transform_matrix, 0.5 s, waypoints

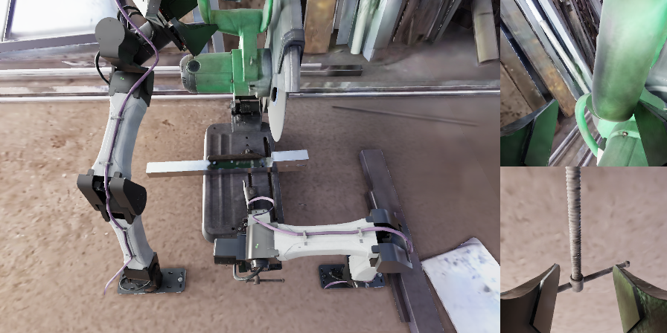R 26 -18 112, 26 -4 -97, 4 -100 5, 59. L 489 111 552, 44 -82 37, -82 -53 -20, 81. Camera -121 23 910, 50 -2 -86, -3 -100 1
right matrix: 0.965 0.042 0.259 0.026 0.053 -0.998 -0.035 -0.018 0.257 0.048 -0.965 0.112; gripper: 0.059
left matrix: -0.361 -0.823 0.439 0.489 0.221 -0.533 -0.817 0.111 0.906 -0.197 0.374 0.552; gripper: 0.081

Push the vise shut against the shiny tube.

right matrix: 0.965 0.042 0.258 0.026 0.044 -0.999 0.000 -0.009 0.258 0.012 -0.966 0.083; gripper: 0.060
left matrix: -0.453 -0.804 0.386 0.425 0.245 -0.528 -0.813 0.168 0.857 -0.274 0.436 0.558; gripper: 0.080
